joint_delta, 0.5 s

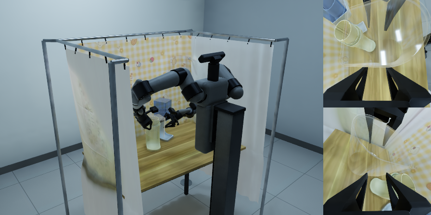R joints -30 56 -73 -126 -1 8 -4, 338 55 234, 36 81 -46, 87 -10 49, 46. L joints -47 84 -69 -123 9 -1 -37, 349 173 247, 17 -54 -83, -96 9 -26, 46. Camera -989 1159 981, 73 -60 -34, -64 -77 0

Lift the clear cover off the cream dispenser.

R568416495632414421497499 L589469466546440478599499
